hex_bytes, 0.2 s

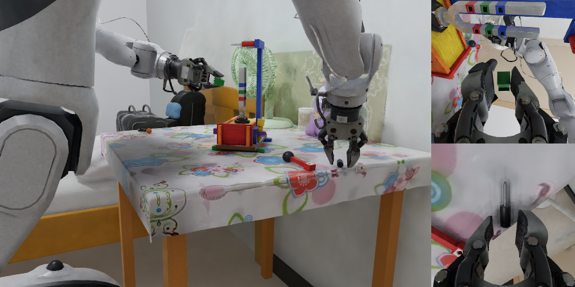R 280 193 740, 10 94 33, 95 0 -30, 29. L 6 17 945, 89 24 -39, 22 -97 -11, 16. Camera 207, 0 20 98, 100 0 0

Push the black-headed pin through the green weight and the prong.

7F78068038067F9806FF3800800800800800800F6B
